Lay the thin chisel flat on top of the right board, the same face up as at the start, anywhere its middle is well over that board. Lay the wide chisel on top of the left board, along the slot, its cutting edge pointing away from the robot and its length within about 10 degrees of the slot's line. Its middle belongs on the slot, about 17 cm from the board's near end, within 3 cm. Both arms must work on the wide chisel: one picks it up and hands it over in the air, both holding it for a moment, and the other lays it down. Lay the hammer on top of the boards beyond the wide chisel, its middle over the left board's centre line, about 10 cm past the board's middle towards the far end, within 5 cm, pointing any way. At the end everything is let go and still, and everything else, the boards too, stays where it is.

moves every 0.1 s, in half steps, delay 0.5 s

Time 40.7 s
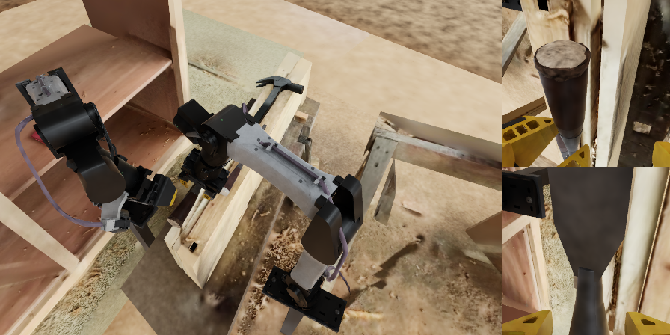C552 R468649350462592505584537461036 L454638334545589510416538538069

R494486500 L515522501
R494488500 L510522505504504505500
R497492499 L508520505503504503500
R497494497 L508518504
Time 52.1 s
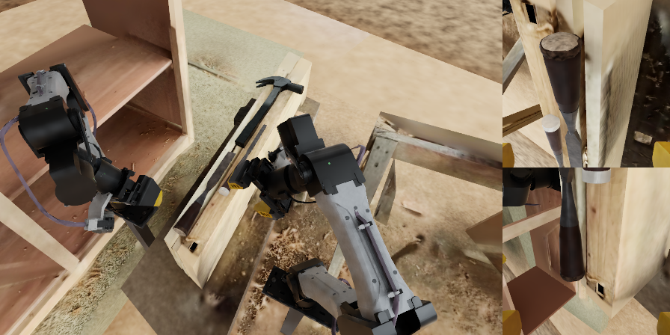C552 R497636337433572519566569469070 L446639336555584503421550537069

L498506501
L498506501
L500506500
L500506500
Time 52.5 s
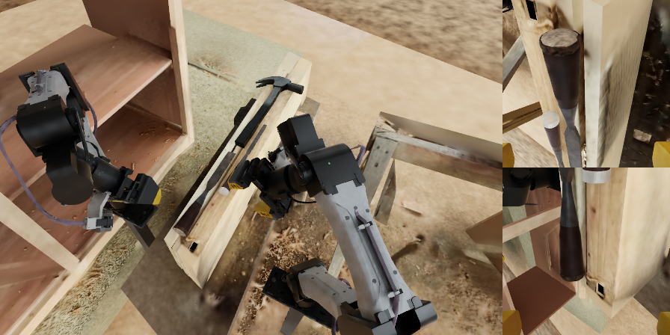C552 R497636337433572519566569469070 L445639336555583504421551536069

L500506500
L500506500
L500506500
L500506500
L500506500
L500506500
L502504499
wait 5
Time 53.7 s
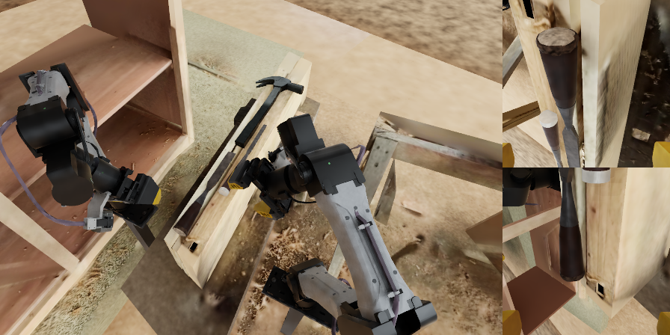C552 R497636337433572519566569469070 L445640336555583504421550536070

hold
hold
hold
hold
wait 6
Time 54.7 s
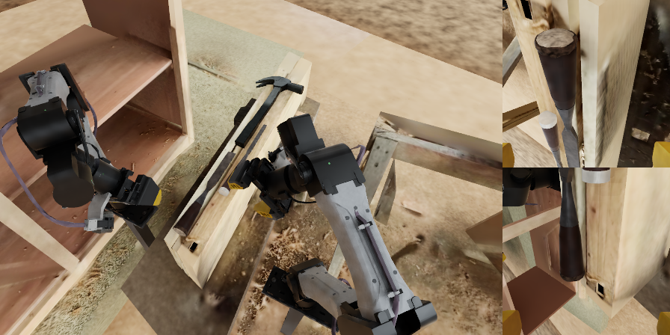C552 R497636337433572519566569469070 L445640336555584505421550536070

done
